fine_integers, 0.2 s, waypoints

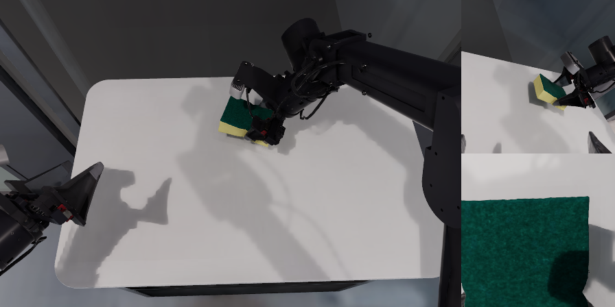R 427 -80 53, 4 52 -86, 93 -34 -16, 62. L 272 185 199, 82 -52 -24, -31 -75 58, 88. Camera 74 -20 641, 44 -1 -90, -3 -100 0
42743,-7983,5344,-22265,-14868,-4641,6162,27208,18499,19914,20365,714,13135,8780

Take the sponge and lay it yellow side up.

41231,-6349,7042,-21776,-12490,-4892,3904,27596,17180,20422,19825,903,11995,8780
